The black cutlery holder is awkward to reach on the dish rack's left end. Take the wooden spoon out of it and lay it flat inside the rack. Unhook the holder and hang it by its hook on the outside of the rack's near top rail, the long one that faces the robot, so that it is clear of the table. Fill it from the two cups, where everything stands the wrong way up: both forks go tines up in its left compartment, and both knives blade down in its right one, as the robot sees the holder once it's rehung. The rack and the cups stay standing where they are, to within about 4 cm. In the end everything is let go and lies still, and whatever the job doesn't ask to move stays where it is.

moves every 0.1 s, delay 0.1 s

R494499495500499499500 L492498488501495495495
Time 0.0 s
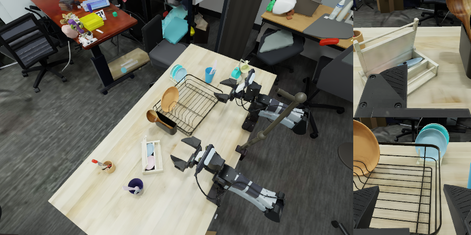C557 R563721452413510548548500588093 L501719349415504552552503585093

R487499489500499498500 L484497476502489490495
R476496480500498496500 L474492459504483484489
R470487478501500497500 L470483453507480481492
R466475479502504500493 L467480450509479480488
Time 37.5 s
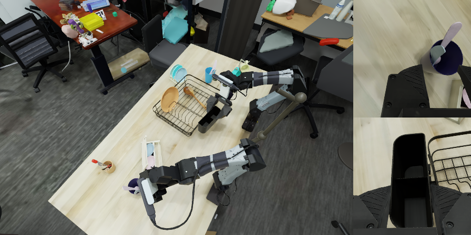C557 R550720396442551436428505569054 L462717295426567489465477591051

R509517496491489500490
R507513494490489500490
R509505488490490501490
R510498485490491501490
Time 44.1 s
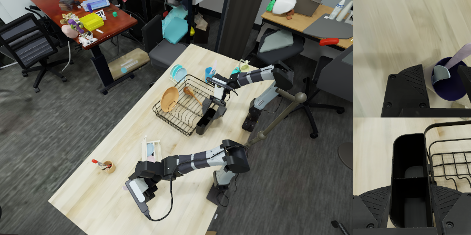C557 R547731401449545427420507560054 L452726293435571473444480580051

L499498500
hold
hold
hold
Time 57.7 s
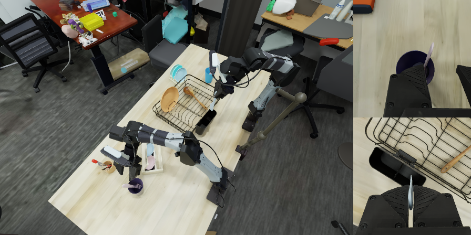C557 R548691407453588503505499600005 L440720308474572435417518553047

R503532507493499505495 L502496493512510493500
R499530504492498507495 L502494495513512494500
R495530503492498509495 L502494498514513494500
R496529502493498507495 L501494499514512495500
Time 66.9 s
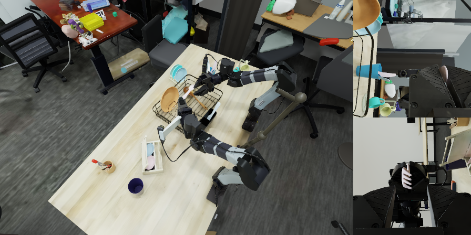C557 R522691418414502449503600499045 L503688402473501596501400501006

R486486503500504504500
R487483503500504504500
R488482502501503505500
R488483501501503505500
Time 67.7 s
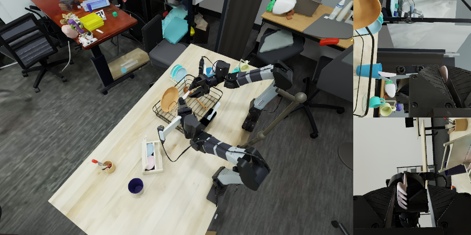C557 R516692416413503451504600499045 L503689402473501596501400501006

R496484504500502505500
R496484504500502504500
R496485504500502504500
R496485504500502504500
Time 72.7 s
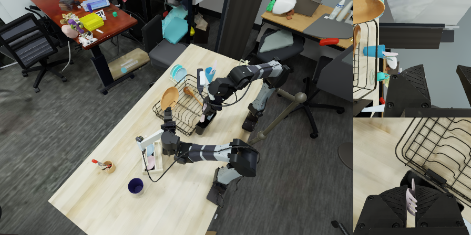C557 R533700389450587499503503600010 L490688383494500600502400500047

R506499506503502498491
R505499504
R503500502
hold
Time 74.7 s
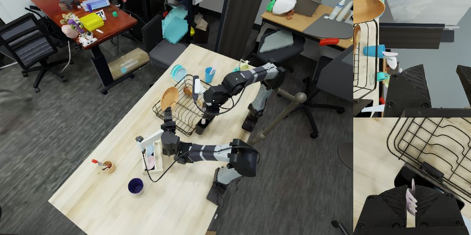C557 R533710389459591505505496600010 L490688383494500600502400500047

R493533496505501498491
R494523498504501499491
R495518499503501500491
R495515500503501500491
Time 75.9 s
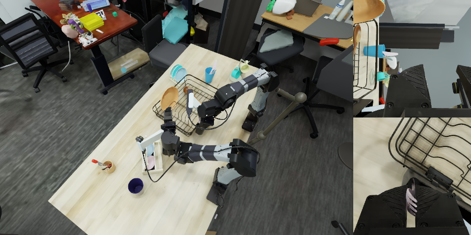C557 R530725385463592511504490599010 L490688383494500600501400500047

R501510503503501498491
R501507504
R501504504
R501503504
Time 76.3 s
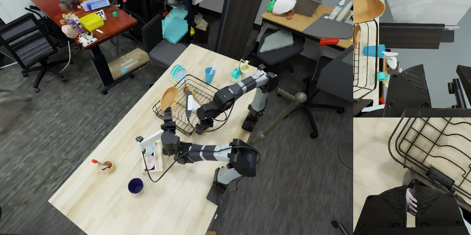C557 R530727385464593512504488599010 L490688383494500600501400500047

R501503503
R501503503
R501503503
R502503502
R502503502
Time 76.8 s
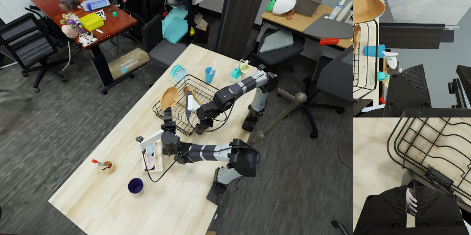C557 R530727386464592513505487599010 L490688383494500600501400500047

R502502501
hold
hold
hold
R500500500500500500519
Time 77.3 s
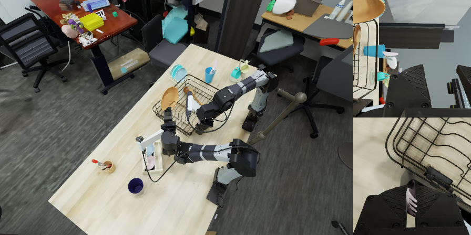C557 R530728386465592514505487599010 L490688383494500600501400500047

R500501500500500500519
R500501500500500500515
hold
hold
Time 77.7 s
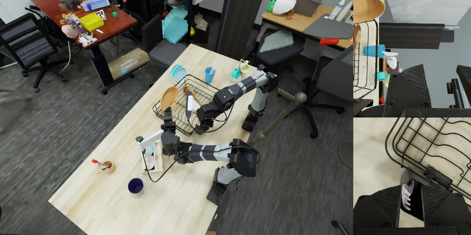C557 R530728386465593514505487599027 L490688383494500600501400500047

hold
R505482498
R510464496
R517447507499502502500
R521437519499505504500
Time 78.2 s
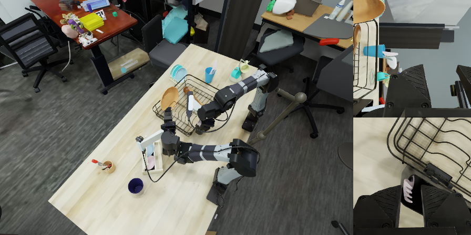C557 R531724385465593514504487599027 L490688383494500600501400500047

R530448549499511504500
R534455571498516506500
R535464586497520508506
R535471589497520508506
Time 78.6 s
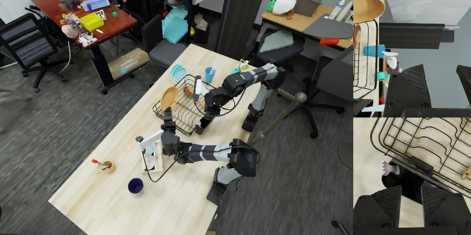C557 R538710398461591515516490598029 L490688383494500600501400500047

R532477582498517509506
R529479578498515509500
R528483573497513509500
R524483571496512511500
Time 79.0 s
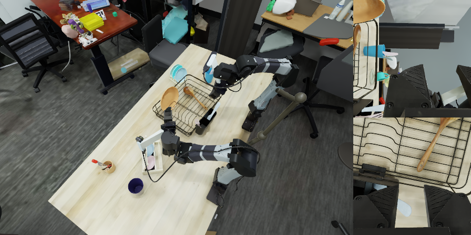C557 R549703428459588525543494590036 L490688383494500600501400500047

R522487569496511512505
R519489568497509512505
R517492567497508513505
R514494568498507514500
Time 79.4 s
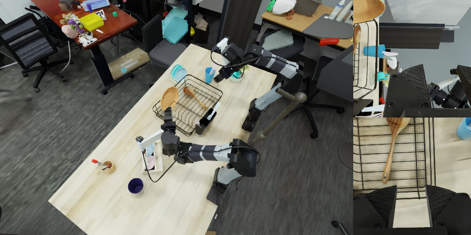C557 R560702456460586532564501577041 L490688383494500600501400500047

R513497568499506515500
R510498570500506516500
R508501572501506516505
R507500575502507516505
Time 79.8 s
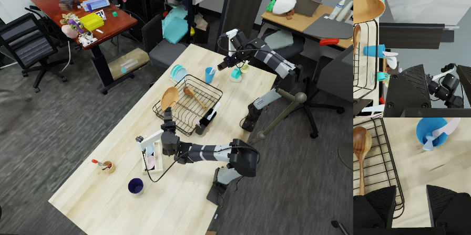C557 R570705481460584536578510562044 L490688383494500600501400500047

R503504572503506515500
R500507570504506515500
R488511552506502513500
R480514536507498510500
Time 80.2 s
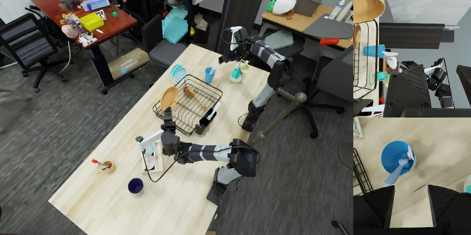C557 R575713503459583539585519549047 L490688383494500600501400500047

R480506519507496508500
R483495512506496507500
R487486508506497507500
R489484506505497507500
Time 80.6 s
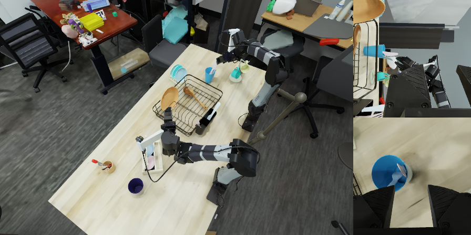C557 R573720508457581541585520549047 L490688383494500600501400500047

R490486503504497506500
R490487502503497506500
R492489502503497505500
R495491501502498504500
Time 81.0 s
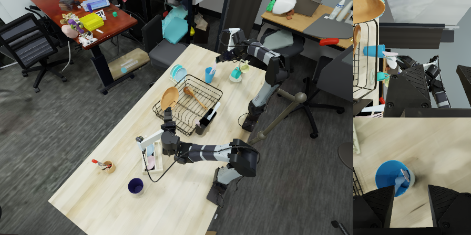C557 R572718509454578542583522551047 L490688383494500600501400500047

R498493501
R500495501
R501495501
R502496501
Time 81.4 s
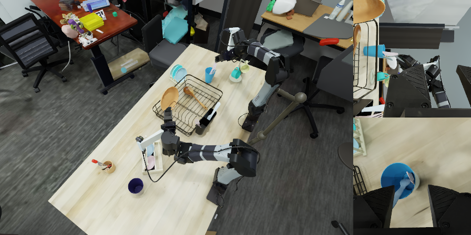C557 R570717509451577541582524552047 L490688383494500600501400500047

R502496501
R502496501
R501497500
R501498500
hold
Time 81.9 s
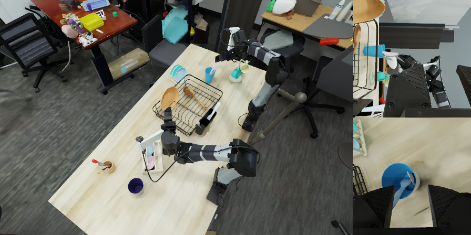C557 R570717509451576542582524552047 L490688383494500600501400500047

hold
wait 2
R501501500502495499500
R501503499503490499500
R499507500504485498500
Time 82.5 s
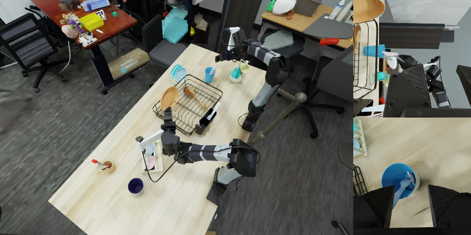C557 R570716509450576542581523554047 L490688383494500600501400500047

R496512501504482498500
R490518503503485499500
R487522505501490499500
R486523506500494499500
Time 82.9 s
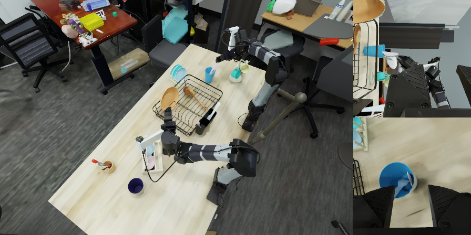C557 R570717510446575539574520564047 L490688383494500600501400500047

R488523505499496499500
R489523502498496499500
R490524500498496499500
R491524499497497499500
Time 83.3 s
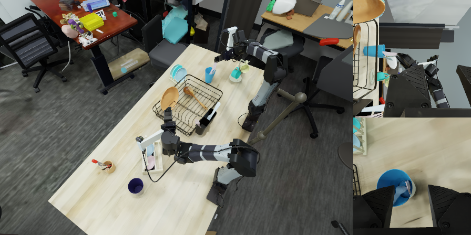C557 R568718513445573540573519565047 L490688383494500600501400500047

R490526499497497499500
R490526499496497498500
R491526498496498498500
R494523497496498498500
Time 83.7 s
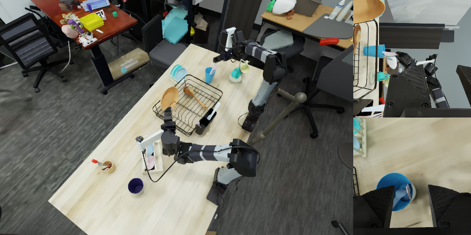C557 R566720514444573540572519566047 L490688383494500600501400500047

R496520497496498498500
R497520497496499498500
R497520496496499498500
R497520496496499498500
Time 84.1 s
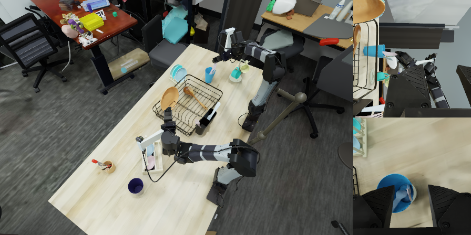C557 R565721514444573540572519567047 L490688383494500600501400500047

R498518496496499498500
R499512497497499499500
R500505499
hold
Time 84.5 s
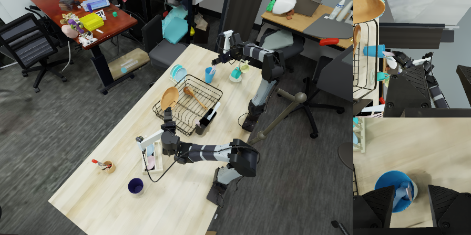C557 R565726513445575537572520567047 L490688383494500600501400500047

hold
hold
hold
R500499500501500500460 L525500503500505500500
R500499499500500500460 L550500505500509500500
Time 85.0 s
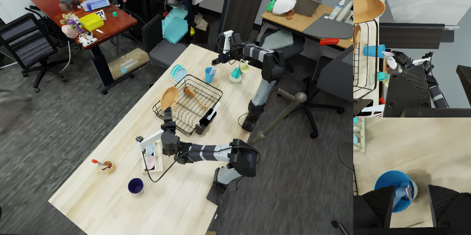C557 R565726513445575537572520567037 L491688383494500600501400500047

R498484496502500498473 L545500504500508500500
R496468493505501497494 L526499502500505500500
R495447489508502494500 L504502500
R495426486511503493500 L498506500499500496500
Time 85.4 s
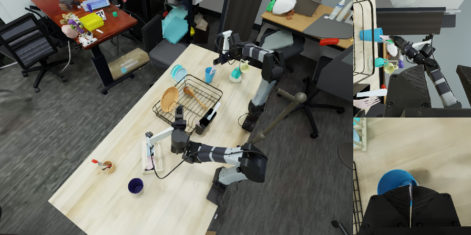C557 R563724511446576536571518568002 L504687385503499600504400499047

R497413486513504493500 L497506500499500497500
R501415484512505492499 L497506500499500497500
R503431478506506493499 L497506500499500497500
R504446473500506494499 L497504500
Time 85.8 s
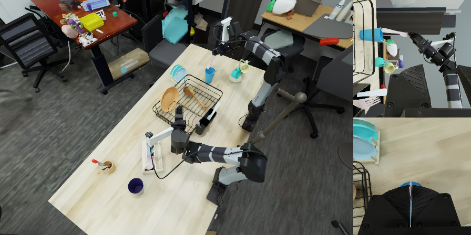C557 R557698508448572547570504571002 L504687385503500600504400500047

R499471461488504501499 L498503500
R493490453478501508499
R486505446470498514499
R480506440467496518499
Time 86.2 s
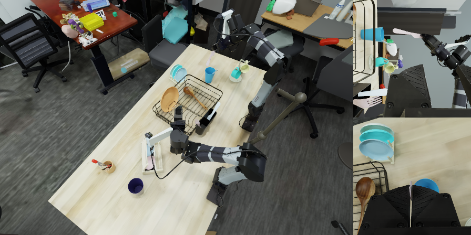C557 R554687499446573542570511571002 L503688385503500600502400500047

R474501437467495522499
R473497434466494523499
R472491435467494525499
R470486438468494526499
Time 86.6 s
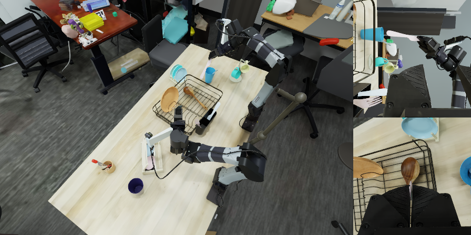C557 R547692482432572515562545564002 L503688385503500600502400500047

R468484440469493527499
R467481442470493528499
R467479444470493528499
R468476445470493529499
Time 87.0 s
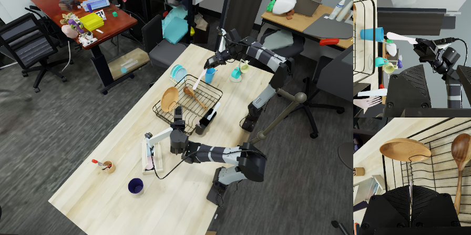C557 R539695464418557489546575547002 L503688385502500600501400500047

R469472450472494528499
R471470454474495527499
R473467461478495526499
R475465465480496525499
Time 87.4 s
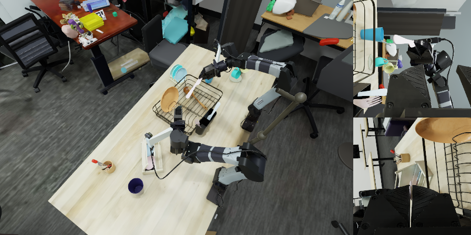C557 R531697447410533471527594522002 L503688385502500600501400500047

R474464462482497524499
R471463457484498523499
R471464459490500518499
R472467468495503514499
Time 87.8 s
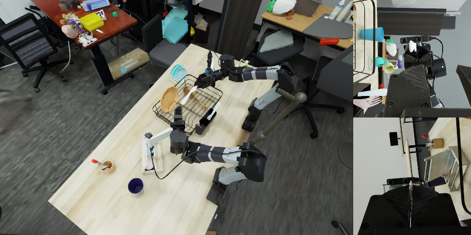C557 R523696431409512460512599504002 L503688385502500600501400500047

R481472488498506510499
R488480503499508507499
R493486511499508504499
R495489511499506503499
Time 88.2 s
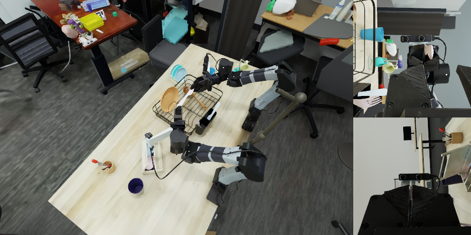C557 R518691423409504459504600501002 L503688385503500600501400500047

R496491508499505503499
R497491507499504503499
R498492506500503503499
R499495503
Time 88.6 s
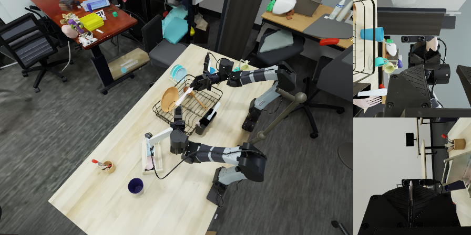C557 R517690424407502462502600501002 L503688385503500600501400500047

R499497502
R499498501
hold
hold
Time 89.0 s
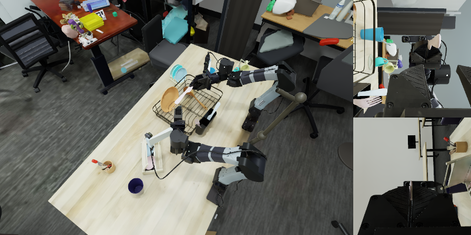C557 R517689425407501464501600501002 L503688385503500600501400500047

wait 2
L495499513500502500500
L491499524501504500500
L490497525501504501500
L496490526502503503500
L499484523503501505500
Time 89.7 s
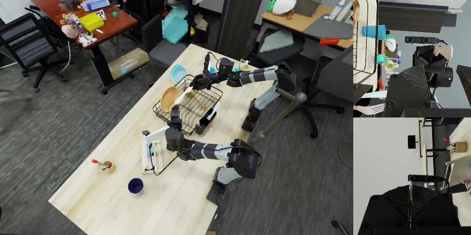C557 R517689425407501464501600501002 L500692390507502600497400502047

L500483523503500505500
L498486517502499504500
L497488515502498503500
L497489514502498503500
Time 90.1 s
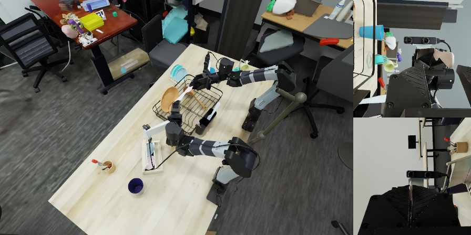C557 R517689425407501464501600501002 L501691395508501600499400501047

L498490515502499503500
L499490514502499503500
L499488514502499503500
L499487514502499503500
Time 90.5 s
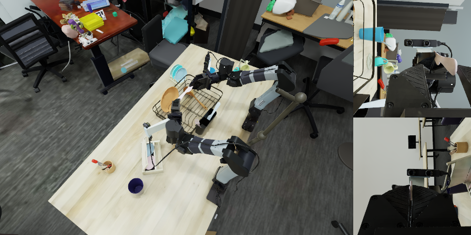C557 R517689425407501464501600501002 L501691398508501600499400501047

L499487513502499503500
L498489510502499503500
L498490507502499503500
L498490505501499503500
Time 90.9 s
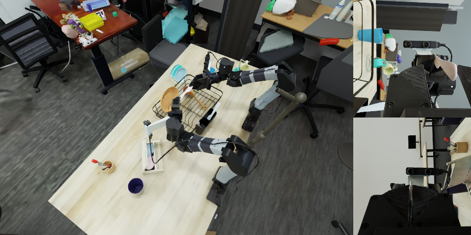C557 R517689425407501464501600501002 L501691401508501600499400501047

L499489505502499503500
L499489505502499503500
L500490505502499503500
L500490504501500503500
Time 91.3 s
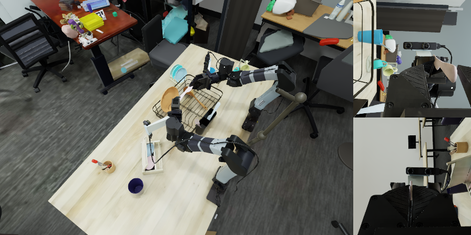C557 R517689425407501464501600501002 L501690401507501600499400501047

L500493502
L499496501
L500502500
L501503500
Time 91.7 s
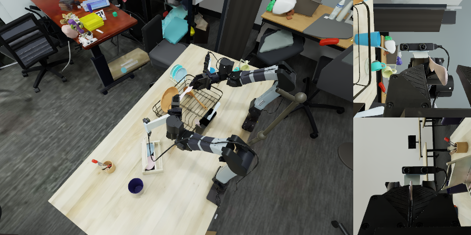C557 R517689425407501464501600501002 L500688402507499600502400499047

L501503500
L501502500
hold
hold
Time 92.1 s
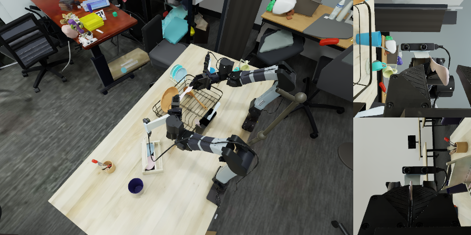C557 R517689425407501464501600501002 L501688402507500600502400500047

hold
hold
L500500499501500500460
L500500499501500500460
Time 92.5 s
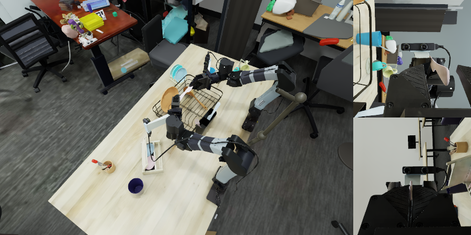C557 R517689425407501464501600501002 L501688402507500600502400500037

L500500499500500500472
L500501499500500499494
hold
hold
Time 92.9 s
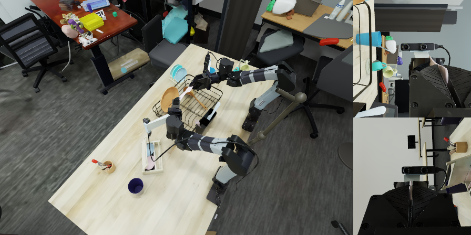C557 R517689425407501464501600501002 L501688402507500600502400500005

hold
R501499500500500500534
R501499500500500500534
R518500507500500500521
R535500513
R545502521505507495500 L494500489499500501496
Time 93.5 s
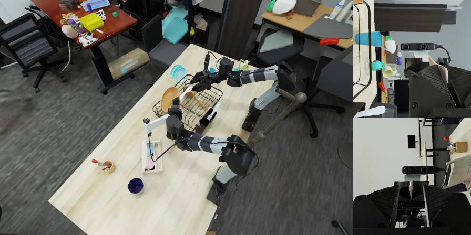C557 R518688427407501464501600501034 L501688402507500600501400500005

R547507521508511489500 L488500478499501503496
R538514520512516482500 L501497481495505510496
R530522525514521477500 L517493489492510517496
R525526531515526474505 L534487500490514522496
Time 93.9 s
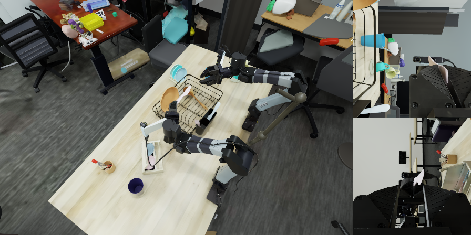C557 R532683434403508477505599511034 L497689397506503600504400503005

R526529536516530472505 L543483503490516526496
R529533539517532471500 L547490504488517526496
R530533538518532472500 L548498503486517526496
R533535541519533472500 L550501502484517527496
